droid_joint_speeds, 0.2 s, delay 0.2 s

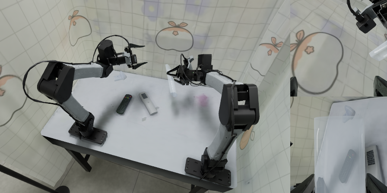R joints 20 99 71 -12 -54 32, 368 -35 211, 15 91 -39, 33 -41 -85, 51. L joints -9 79 45 38 49 52, 365 121 310, 52 -85 4, -48 -33 -82, 78. Camera -295 -103 812, 61 20 -77, 31 -95 1

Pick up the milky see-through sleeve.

[0.17, 0.04, 0.14, 0.13, -0.22, 0.61, 0.90, -0.14, 0.01, -0.31, 0.69, 0.27, 0.26, 0.20]
